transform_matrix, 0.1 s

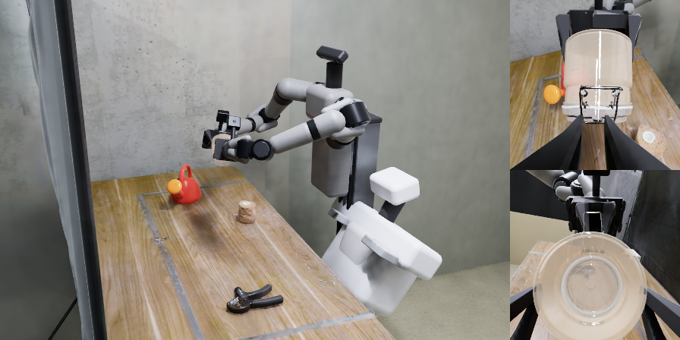R 419 -6 294, 17 98 6, 97 -18 19, 79. L 440 97 303, -10 -93 -35, -97 18 -19, 17. Camera 942 1686 845, -34 -88 -34, -93 36 0
right matrix: -0.193 0.966 0.173 0.419 -0.026 -0.182 0.983 -0.006 0.981 0.185 0.061 0.294; gripper: 0.079
left matrix: -0.235 -0.967 -0.102 0.440 -0.317 0.176 -0.932 0.097 0.919 -0.187 -0.347 0.303; gripper: 0.017

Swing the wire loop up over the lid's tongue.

right gripper: 0.039
left matrix: -0.242 -0.965 -0.100 0.438 -0.342 0.181 -0.922 0.102 0.908 -0.189 -0.374 0.305; gripper: 0.019
